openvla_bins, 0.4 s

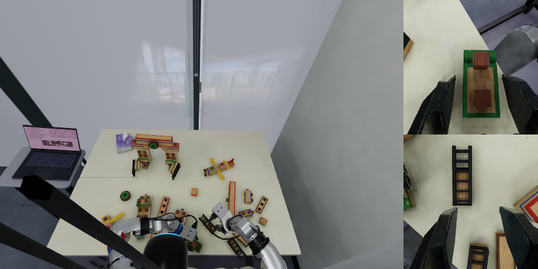R 82 393 864, -35 34 87, 72 -49 49, 41. L -36 490 871, 62 73 30, -44 64 -63, 47. Camera 1000, 2 -68 -73

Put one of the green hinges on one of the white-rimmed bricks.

128 128 128 128 128 128 128 128 130 130 128 128 127 7
